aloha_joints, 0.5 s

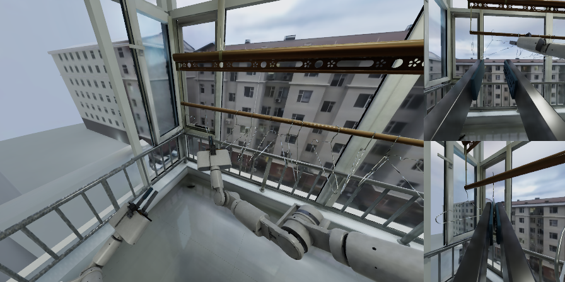R joints -41 116 64 -17 36 -50 -34, 711 4 130, 90 12 41, 13 -99 1, 3. L joints -85 -58 145 -95 -40 -53 25, 491 272 -38, 77 -48 41, -53 -85 0, 28. Torso joints 46. Base. Camera 49 -1 470, 88 0 -47, 0 -100 0
[-1.485, -1.011, 2.529, -1.657, -0.701, -0.922, 0.444, 0.29, -0.718, 2.017, 1.121, -0.303, 0.628, -0.880, -0.588, 0.03, 0.046, 0.000, 0.000, 0.000]

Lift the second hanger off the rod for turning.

[-1.485, -1.011, 2.529, -1.657, -0.701, -0.922, 0.444, 0.29, -0.770, 2.017, 1.131, -0.590, 0.986, -0.594, -1.010, 0.00, 0.046, 0.000, 0.000, 0.001]
